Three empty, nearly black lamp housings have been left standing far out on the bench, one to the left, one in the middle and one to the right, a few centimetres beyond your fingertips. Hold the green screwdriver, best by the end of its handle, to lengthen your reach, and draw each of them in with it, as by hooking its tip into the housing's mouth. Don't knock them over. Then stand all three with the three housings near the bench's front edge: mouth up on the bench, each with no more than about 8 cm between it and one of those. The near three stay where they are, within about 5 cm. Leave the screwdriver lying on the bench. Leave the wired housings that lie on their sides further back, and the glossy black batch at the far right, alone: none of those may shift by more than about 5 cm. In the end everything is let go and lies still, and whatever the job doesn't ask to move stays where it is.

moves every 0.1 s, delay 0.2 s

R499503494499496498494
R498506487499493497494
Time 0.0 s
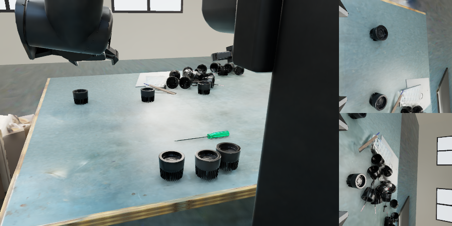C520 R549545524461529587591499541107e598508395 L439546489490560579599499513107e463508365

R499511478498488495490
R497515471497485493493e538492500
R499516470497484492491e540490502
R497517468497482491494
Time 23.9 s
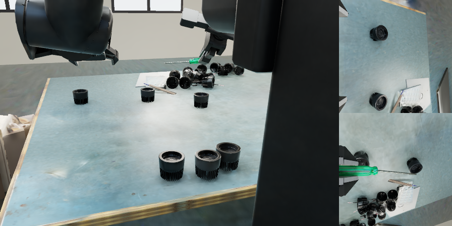C520 R528541493474567570526435572017e599507399 L439546489490560579599499513107e463508365

R494523477491515512490e486500479
R493523477495508505490
R489522476495507505490
R489525474495508506490
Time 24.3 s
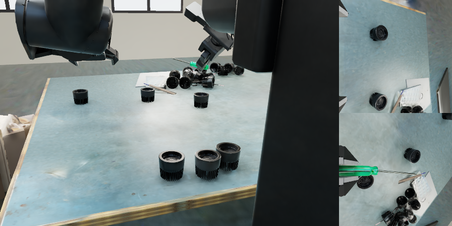C520 R527546488477569569567460563017e585510386 L439546489490560579599499513107e463508365

R489525473494508506490
R490526472494508506490
R490526473495509506490
R491527472494509506490
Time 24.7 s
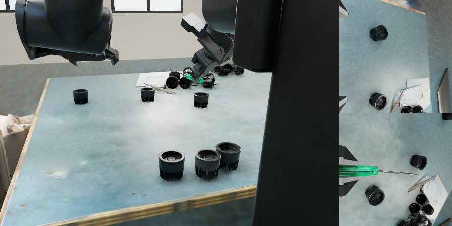C520 R522555479479571567577470556017e585509381 L439546489490560579599499513107e463508365

R491527472494509506490
R490527473494509505490
R490528472494508505490e504500495
R489526473495508506490
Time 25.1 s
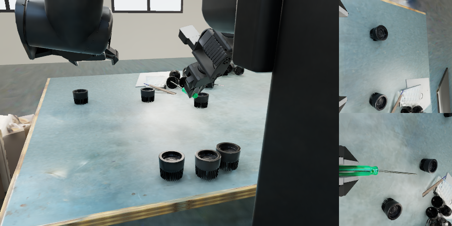C520 R517565469481574565587482546017e586509377 L439546489490560579599499513107e463508365

R491527472494508505490
R490528471494508506490
R490529474495507505490
R492532475495507504490e500501504
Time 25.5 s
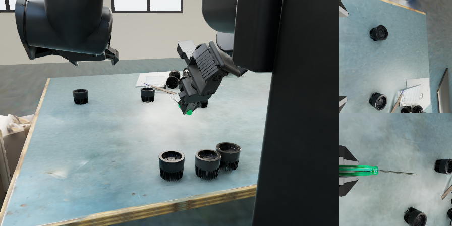C520 R513575459482576562593493536017e586509375 L439546489490560579599499513107e463508365

R493523483496504503490
R498517494
R500516499
R499513499e505502517
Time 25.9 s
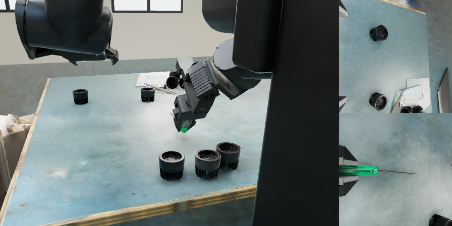C520 R510585451483579559596500528017e586509376 L439546489490560579599499513107e463508365

R498509499e508502519
R500504503501499499514
R500503500501500499513
R500501499500500500526e507500512
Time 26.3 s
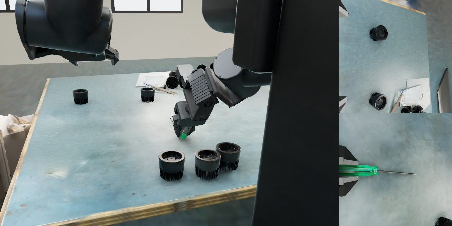C520 R509590451482579559596500528017e588509380 L439546489490560579599499513107e463508365

R500500498500500500518e509501516
R503486498501499499537
R502473492500499500529
R503465489500500501519
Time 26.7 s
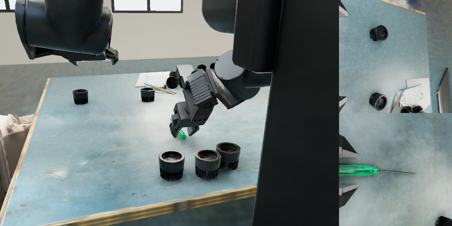C520 R510589451483579559596500528046e590510384 L439546489490560579599499513107e463508365

R505465487500500500505e522498504
R503480491e516499507
R500494496
R500501497
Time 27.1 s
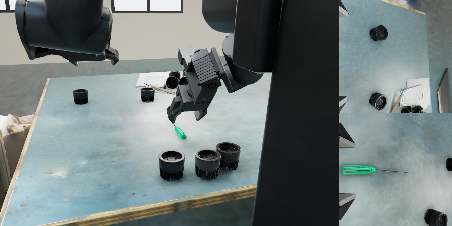C520 R511576447483578560596499528069e596509382 L439546489490560579599499513107e463508365

R500501497
R501501497
hold
hold
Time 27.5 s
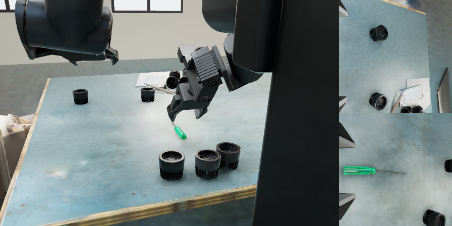C520 R511575447483578559596500529069e597509383 L439546489490560579599499513107e463508365

hold
hold
hold
R504499513500500500505 L511505494499499500493
